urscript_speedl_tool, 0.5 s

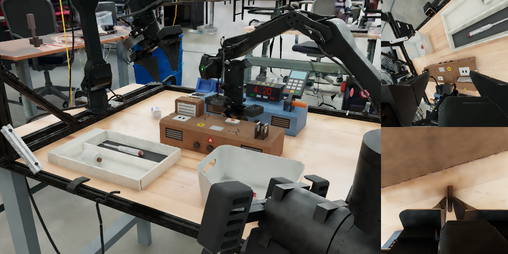R 123 411 982, 0 100 0, -71 0 70, 10. L -66 214 884, 34 87 -35, -58 49 65, 79. Camera 426, 0 38 92, 100 1 0

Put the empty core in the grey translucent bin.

speedl(in_tool([0.001, 0.000, -0.162, 0.00, 0.00, 0.00]), a=5) # right
rq_move(255) # right
speedl(in_tool([0.000, 0.000, 0.000, 0.00, 0.00, 0.00]), a=5) # left
rq_move(0) # left
